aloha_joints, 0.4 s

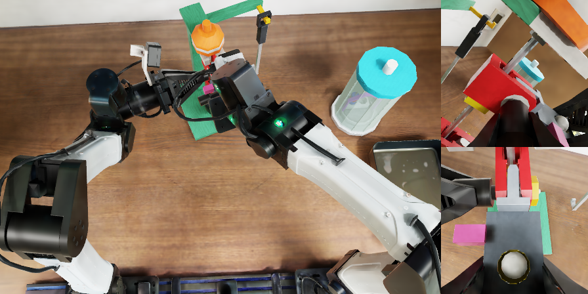R joints 38 87 74 -34 14 15, 359 -14 244, 67 24 -70, 33 -94 0, 38. L joints -8 103 50 55 62 -41, 404 44 245, 35 -94 1, -70 -26 66, 22. Camera -1 5 890, 36 0 -93, -4 -100 -1
[-0.140, 1.798, 0.867, 0.953, 1.087, -0.712, 0.24, 0.671, 1.512, 1.296, -0.597, 0.241, 0.256, 0.40]

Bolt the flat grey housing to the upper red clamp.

[-0.143, 1.795, 0.869, 0.951, 1.089, -0.153, 0.00, 0.670, 1.512, 1.296, -0.597, 0.240, 0.256, 0.00]
